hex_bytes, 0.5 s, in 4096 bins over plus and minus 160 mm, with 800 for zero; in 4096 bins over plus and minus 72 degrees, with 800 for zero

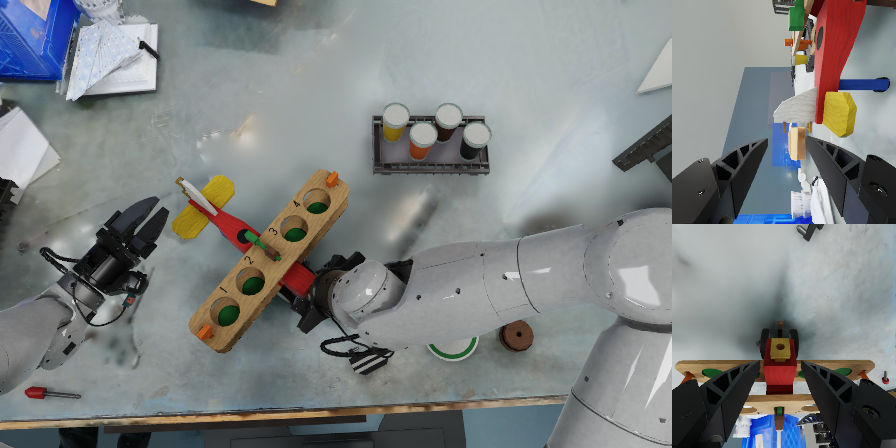R -45 901 222, -40 87 30, -61 0 -79, 52. L -302 866 343, 60 1 80, 0 100 -1, 58. Camera 1026, 0 94 34, 100 0 0

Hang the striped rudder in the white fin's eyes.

80080373880080680555980080080080080080055D
